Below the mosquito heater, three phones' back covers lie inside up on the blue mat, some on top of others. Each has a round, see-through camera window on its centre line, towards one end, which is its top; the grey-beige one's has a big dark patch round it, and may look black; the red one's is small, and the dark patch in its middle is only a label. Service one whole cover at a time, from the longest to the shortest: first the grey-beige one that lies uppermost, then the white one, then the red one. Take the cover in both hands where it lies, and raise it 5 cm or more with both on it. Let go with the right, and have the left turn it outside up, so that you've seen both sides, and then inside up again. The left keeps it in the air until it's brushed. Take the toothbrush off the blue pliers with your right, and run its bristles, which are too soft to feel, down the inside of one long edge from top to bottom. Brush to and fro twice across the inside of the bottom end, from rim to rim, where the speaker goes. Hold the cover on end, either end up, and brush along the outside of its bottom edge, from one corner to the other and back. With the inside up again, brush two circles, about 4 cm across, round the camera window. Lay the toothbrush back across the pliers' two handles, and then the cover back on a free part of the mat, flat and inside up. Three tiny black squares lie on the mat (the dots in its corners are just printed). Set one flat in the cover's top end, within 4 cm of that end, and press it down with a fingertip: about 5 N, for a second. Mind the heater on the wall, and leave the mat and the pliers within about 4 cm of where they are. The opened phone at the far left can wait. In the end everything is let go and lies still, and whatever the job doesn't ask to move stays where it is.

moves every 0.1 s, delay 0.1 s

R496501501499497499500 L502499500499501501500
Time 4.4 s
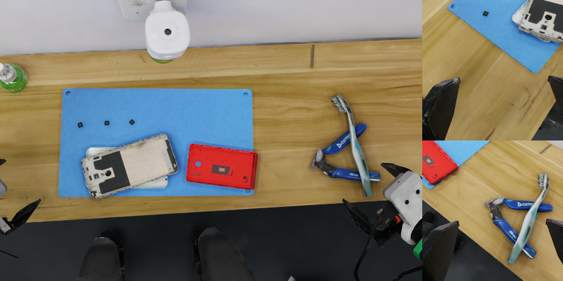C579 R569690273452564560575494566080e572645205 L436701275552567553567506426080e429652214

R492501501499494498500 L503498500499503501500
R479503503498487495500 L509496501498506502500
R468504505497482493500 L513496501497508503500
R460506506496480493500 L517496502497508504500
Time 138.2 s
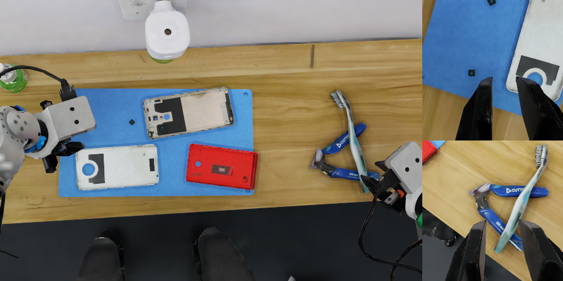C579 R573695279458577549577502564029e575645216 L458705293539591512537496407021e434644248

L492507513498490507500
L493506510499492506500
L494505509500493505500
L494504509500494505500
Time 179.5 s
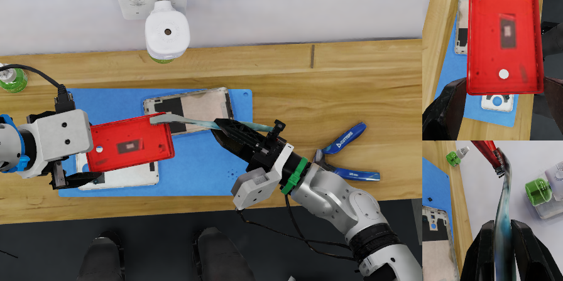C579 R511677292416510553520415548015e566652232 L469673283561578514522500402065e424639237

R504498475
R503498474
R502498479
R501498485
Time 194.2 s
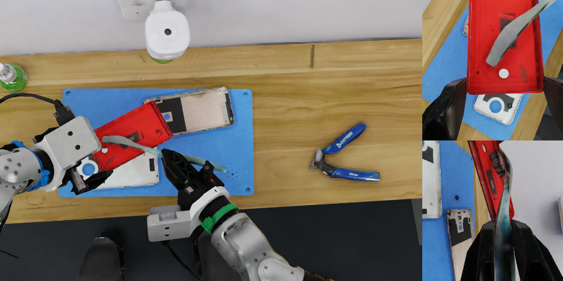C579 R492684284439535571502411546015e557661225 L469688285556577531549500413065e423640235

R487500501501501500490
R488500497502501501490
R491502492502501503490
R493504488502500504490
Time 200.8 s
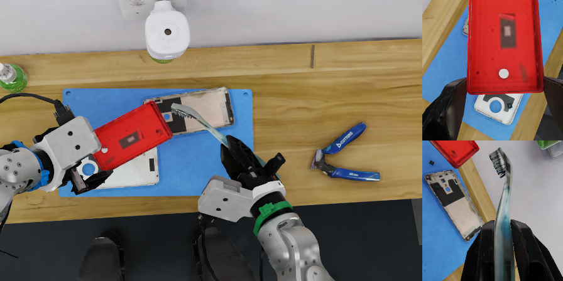C579 R516678288458541581539427557015e562658214 L469688285556577531549500413065e423640235

R535504503492511510490
R536504503492511510490 L502500500
R539506504492511510490 L503501500
R540507503491511509490 L503502499500501500490
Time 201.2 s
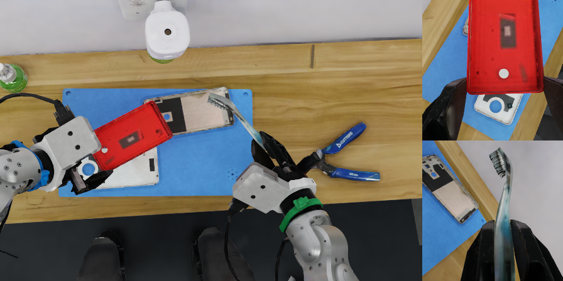C579 R528679289464544583553437556015e564656210 L468688285555577531549500413065e424640235

R540509503491511510490 L507502499500503500490
R541510503491512510490 L510504499500504500490
R540512503492512510490 L511504498500504500490
R540513503492512510490 L510506497500503501490
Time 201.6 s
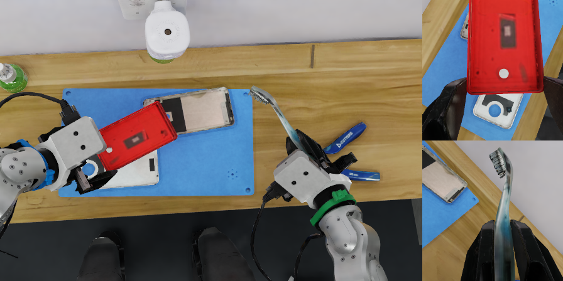C579 R541681291471548583567449554014e565654208 L471688285556577530547500412065e424641236

R541516502491512510490 L510505497500503501490
R539516501491512510490 L511504497500503500490
R537518502492512510490 L512504498500504500490
R537520503492513510490 L513504497500504500490
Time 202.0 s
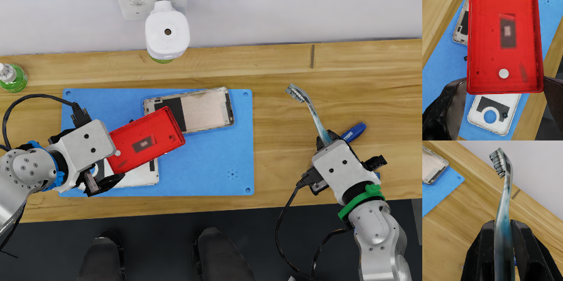C579 R554686292476553581578461548014e566654209 L474690284557577528545500411065e425642237

R534520502492512510490 L511504498500503500490
R532524501492513510490 L509506497500502501490
R531529501492513511490 L511505498500503501490
R528528501492513510490 L510505498
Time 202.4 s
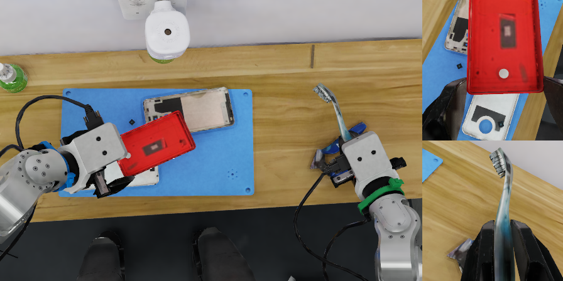C579 R565694293482559579588473540014e565655213 L477691283558577526542500409065e427644238

R526531499492513510490 L511505498500503500490
R523535499492513510490 L512507497
R517527498494510508490 L510505498
R511521497497506505490 L511505498500503501490
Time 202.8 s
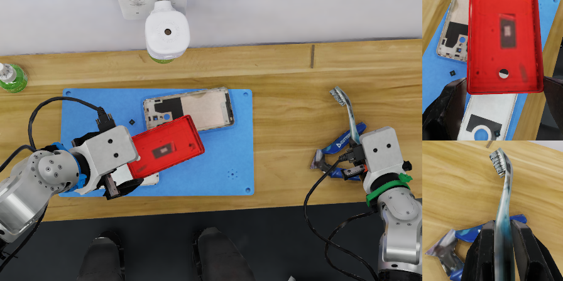C579 R572704294486564575594486530014e564657219 L481693283559577525539499408065e429645239

R506516497499503502490 L512506498500503501490
R503514499 L515508497500504501490
R502513498 L514509496500503501490
R502510498 L514509497500504501490
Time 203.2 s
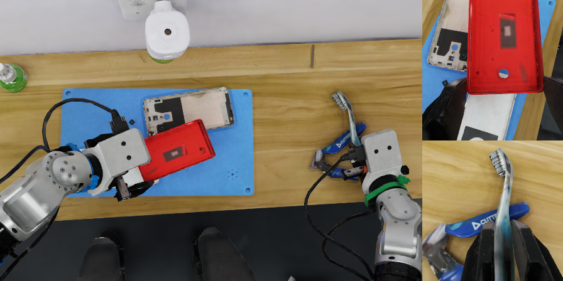C579 R573710294487565575596489526014e563658222 L485694282560577523537499407065e431647241

R503507499 L514510497500504501490
R502504499 L514510497500504501490
R502503499 L514511497501504500490
R501502499500501501517 L513511497501504500490
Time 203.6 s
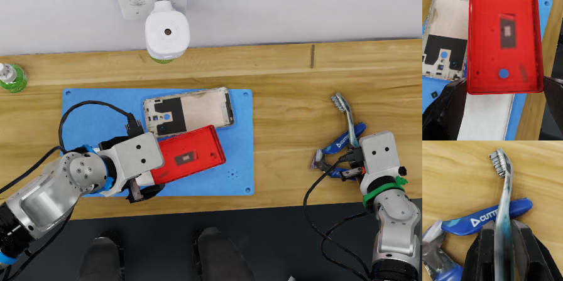C579 R574712294487565575596489526014e562658223 L489698281560577520533499406065e434650242

R501502498500501501517 L513511498501504500490
R501501498499501501513 L512512497501504500490
R502501498 L512513498501504500490
R502493495 L510513498501504500490
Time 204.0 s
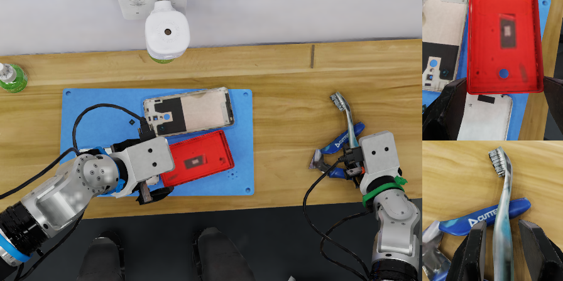C579 R573712294487565575596489526029e562658222 L493702281561577519530499405065e437652243

R503484492 L510514497500504501490
R501474488497493501500 L508510497500504501490
R500468489495486502500 L506507498500503500490
R499477492496488502500 L504504498
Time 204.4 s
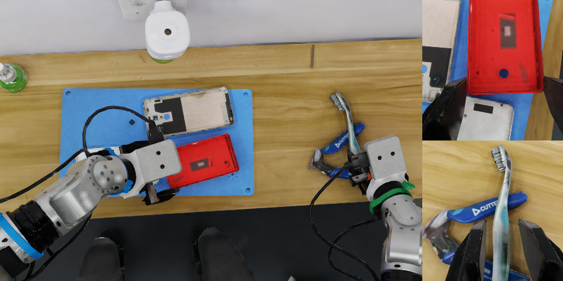C579 R574707290483568571594490532029e565656218 L495706281561577518528500404065e440653243

R496484489495490503500 L505501498
R497486486495490503500 L505500497
R500485485495489502500 L505500497
R500488491497492502500 L505500497
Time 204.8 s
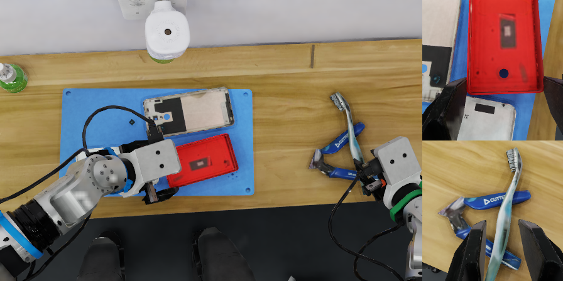C579 R574701285472573563589494546029e570651216 L495706281561577518528500404065e440653244

R500490493497493502500 L505500497
R501491493497493501500 L504500498
R501492492497493501500 L502500499
R501493492497494501500
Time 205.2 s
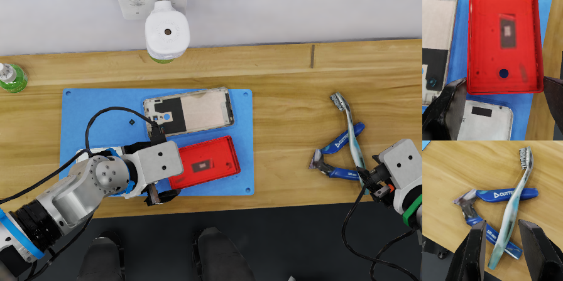C579 R573698282465575556584498555029e573648216 L496707280561577517527500404065e440654244

R501493492497494501500
R502495494498496501500
R502495496498496501500
R502495496498496501500
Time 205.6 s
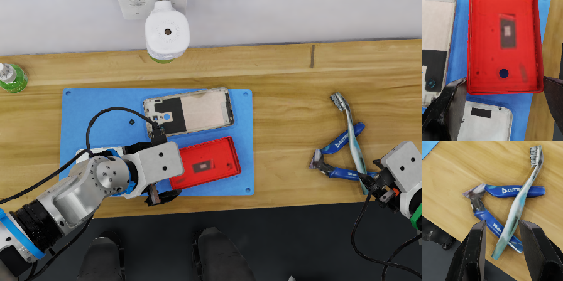C579 R573697280461577551579501561029e574646216 L496707280562577517527500404065e440654244

R502496498499497501500
R502496501
R502496502
R502496501
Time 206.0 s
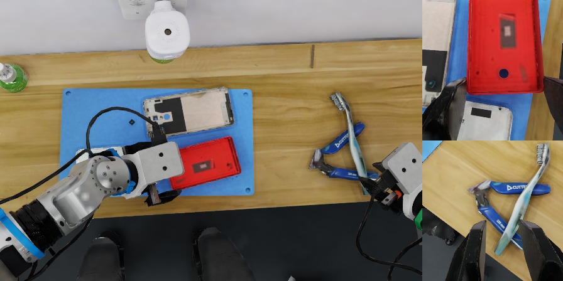C579 R573697279458577548577503564029e575645216 L496707280562577517527500404065e440654244

R503496502
R502497501
R502499501
hold
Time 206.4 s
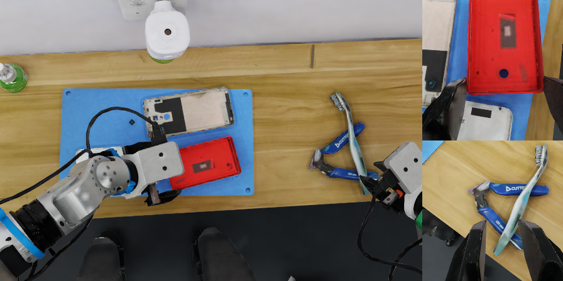C579 R573696279458577548577502564029e575645217 L496707280562577517527500404065e440654244

hold
hold
hold
L500506500
L501512500
